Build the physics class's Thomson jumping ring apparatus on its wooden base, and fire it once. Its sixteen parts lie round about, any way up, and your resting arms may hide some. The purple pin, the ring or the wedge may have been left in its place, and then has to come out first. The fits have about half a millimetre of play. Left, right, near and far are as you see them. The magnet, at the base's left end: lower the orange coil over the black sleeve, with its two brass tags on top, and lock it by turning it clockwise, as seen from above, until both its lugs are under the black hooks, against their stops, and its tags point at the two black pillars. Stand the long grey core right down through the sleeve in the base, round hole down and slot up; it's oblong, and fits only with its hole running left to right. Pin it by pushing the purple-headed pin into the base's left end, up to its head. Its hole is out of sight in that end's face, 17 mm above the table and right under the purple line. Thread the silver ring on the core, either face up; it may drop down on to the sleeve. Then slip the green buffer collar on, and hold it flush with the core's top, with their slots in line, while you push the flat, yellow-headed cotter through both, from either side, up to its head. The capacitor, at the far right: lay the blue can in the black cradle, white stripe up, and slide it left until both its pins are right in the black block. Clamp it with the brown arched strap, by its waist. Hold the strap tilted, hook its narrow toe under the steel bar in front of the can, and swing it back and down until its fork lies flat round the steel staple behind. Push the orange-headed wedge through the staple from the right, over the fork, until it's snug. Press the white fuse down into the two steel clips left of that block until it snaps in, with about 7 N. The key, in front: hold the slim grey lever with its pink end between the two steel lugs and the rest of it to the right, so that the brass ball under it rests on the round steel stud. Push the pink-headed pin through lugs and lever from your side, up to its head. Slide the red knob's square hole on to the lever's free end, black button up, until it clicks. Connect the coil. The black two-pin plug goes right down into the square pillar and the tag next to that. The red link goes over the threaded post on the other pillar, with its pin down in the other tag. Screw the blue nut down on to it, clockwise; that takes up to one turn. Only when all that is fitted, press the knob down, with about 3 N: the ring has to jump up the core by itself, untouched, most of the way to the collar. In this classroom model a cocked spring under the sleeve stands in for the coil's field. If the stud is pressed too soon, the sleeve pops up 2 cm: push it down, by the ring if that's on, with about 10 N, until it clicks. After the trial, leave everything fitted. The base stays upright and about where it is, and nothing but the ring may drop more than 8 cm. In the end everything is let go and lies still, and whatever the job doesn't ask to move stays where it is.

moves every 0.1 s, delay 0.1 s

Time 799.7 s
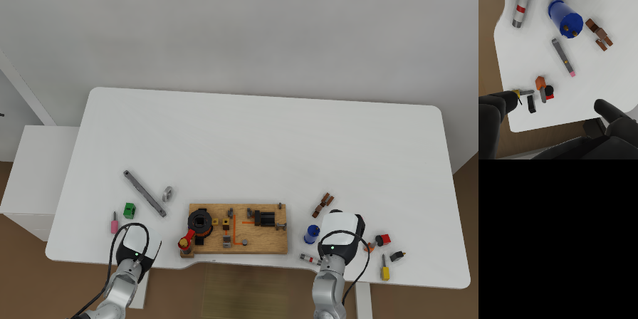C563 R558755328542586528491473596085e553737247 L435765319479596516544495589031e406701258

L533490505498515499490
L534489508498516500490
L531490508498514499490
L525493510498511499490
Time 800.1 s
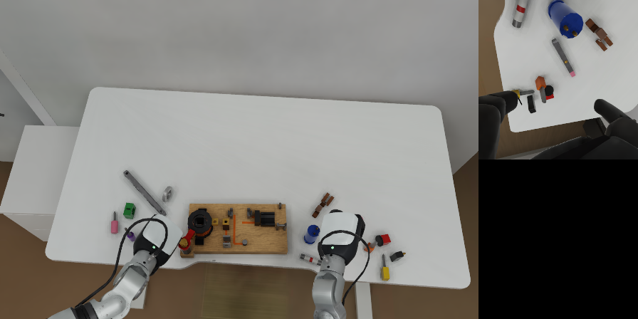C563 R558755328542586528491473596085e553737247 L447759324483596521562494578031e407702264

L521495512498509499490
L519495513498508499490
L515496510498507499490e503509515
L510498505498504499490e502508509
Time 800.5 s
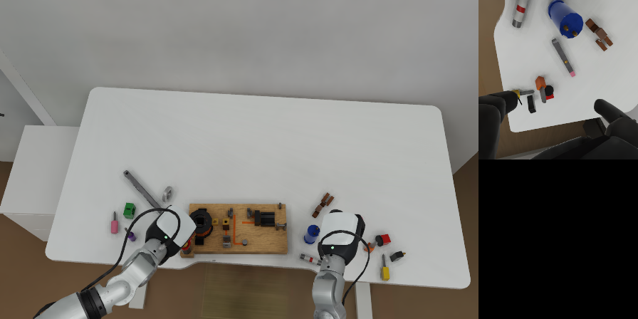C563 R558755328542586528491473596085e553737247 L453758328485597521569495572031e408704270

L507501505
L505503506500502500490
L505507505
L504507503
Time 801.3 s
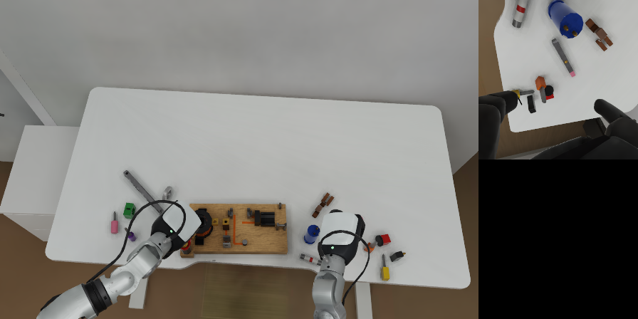C563 R558755328542586528491473596085e553737247 L454761331485596521570496571031e409707273

L504506498
L504504497
L504503497
L504503497
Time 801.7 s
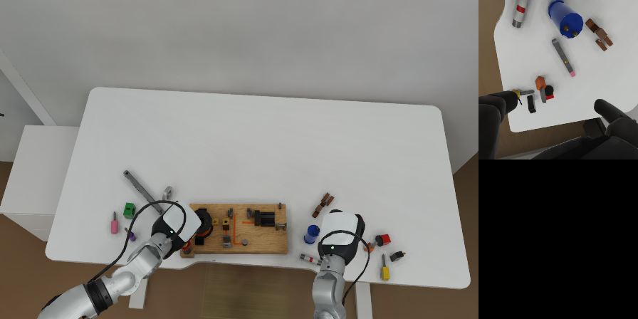C563 R558755328542586528491473596085e553737247 L454762331484596521570495571031e409708273

L504502497
L504502497
L503501498
L503500498
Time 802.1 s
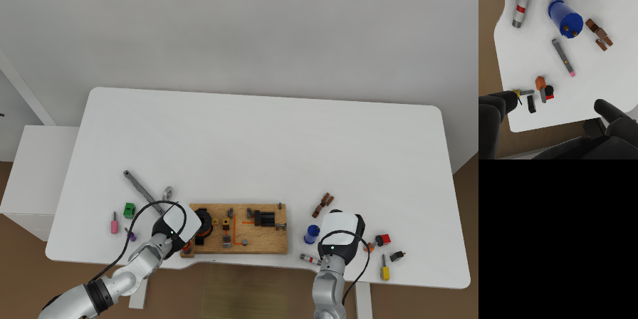C563 R558755328542586528491473596085e553737247 L454763331485597521570496571031e409708273

L502500499
L502500499
hold
hold
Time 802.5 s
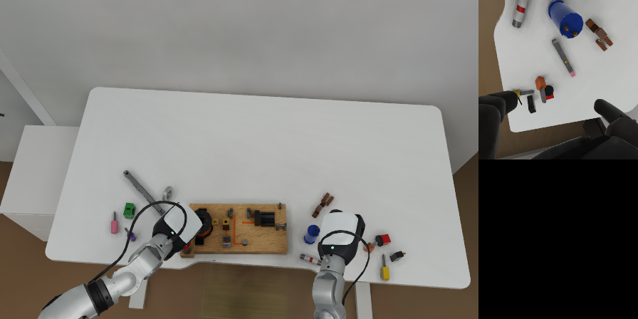C563 R558755328542586528491473596085e553737247 L455763330485597520570496571031e409708273

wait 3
L500501498499501500490
L499501496498501500490
L499502497
L499502500
L499502502
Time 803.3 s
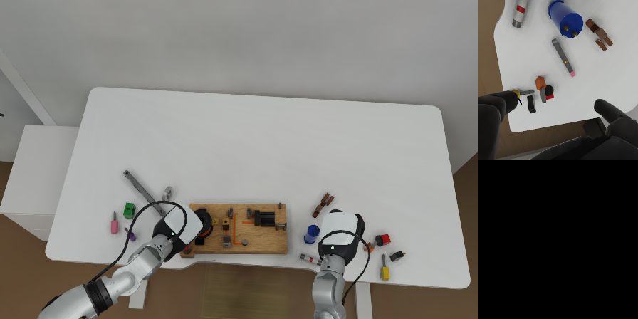C563 R558755328542586528491473596085e553737247 L455763329486597519571497570031e409708273

L499503501
L498504501
L498505501
L497506502
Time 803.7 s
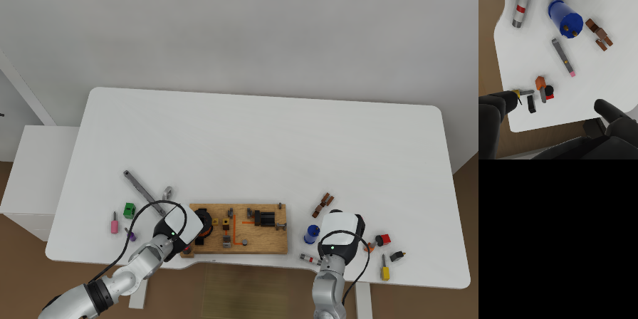C563 R558755328542586528491473596085e553737247 L456764329487597519571496570031e409708273

L497507501
L497507501
L498508500
L498509500
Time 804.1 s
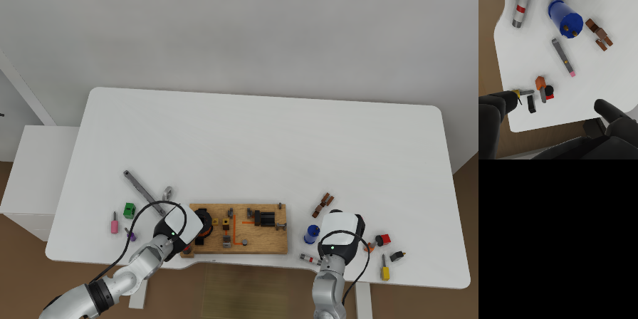C563 R558755328542586528491473596085e553737247 L455765330487597520571495570031e409709273

L500500500500500500490
hold
hold
hold
L500499499
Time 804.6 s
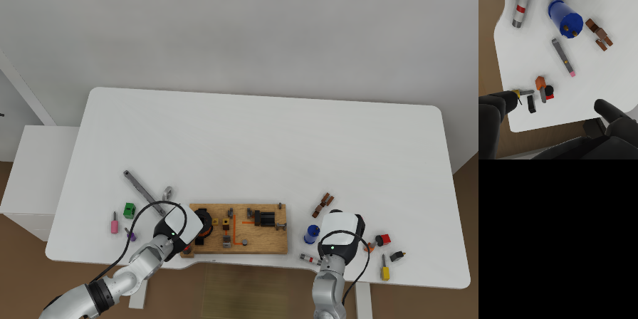C563 R558755328542586528491473596085e553737247 L455765330487597520571496571031e409709273

L500497499
L500495499
L500494500
L500495500
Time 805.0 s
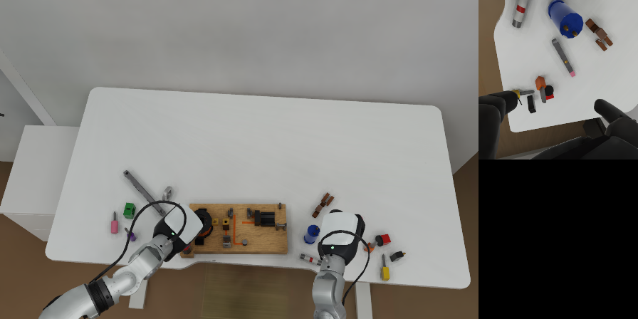C563 R558755328542586528491473596085e553737247 L456764330487597519571496571031e409709273

L500497501
L499498501
L499498501
L499498501
L499498501
L499498501
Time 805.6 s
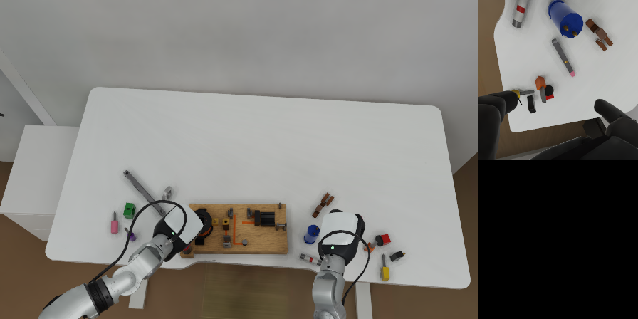C563 R558755328542586528491473596085e553737247 L456764330487597519571496571031e409708273

hold
hold
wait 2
L499501498499499502490
L497501497499498504490
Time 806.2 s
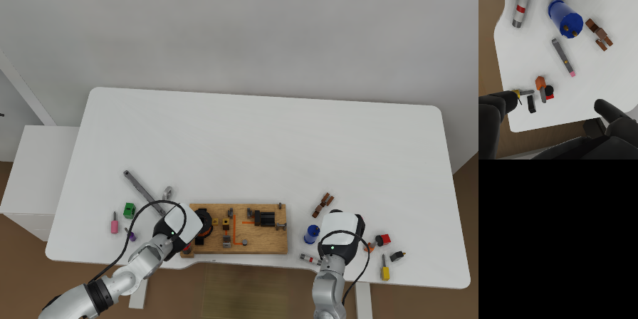C563 R558755328542586528491473596086e553737247 L455764329485597518571497571031e409708273

L498501498500499503490
hold
hold
L499503500
